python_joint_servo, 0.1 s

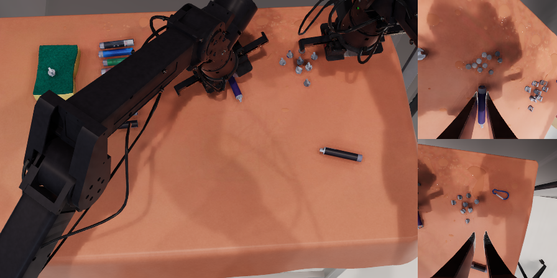R joints 8 119 97 -51 -1 0, 461 -246 88, 23 3 -97, 12 -99 0, 12. L joints -37 152 137 -51 -1 -61, 472 -65 15, 28 -22 -93, 34 -89 31, 12. Camera -31 -9 850, 42 -2 -91, -4 -100 0
right.servo_j([0.142, 2.075, 1.685, -0.882, -0.012, -0.001])
right.gripper.move(0.012)
left.servo_j([-0.652, 2.657, 2.389, -0.888, -0.025, -1.065])
left.gripper.move(0.012)

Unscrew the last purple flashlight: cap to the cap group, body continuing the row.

right.servo_j([0.159, 2.022, 1.613, -0.834, -0.079, -0.055])
right.gripper.move(0.020)
left.servo_j([-0.652, 2.649, 2.373, -0.904, -0.030, -1.074])
left.gripper.move(0.000)
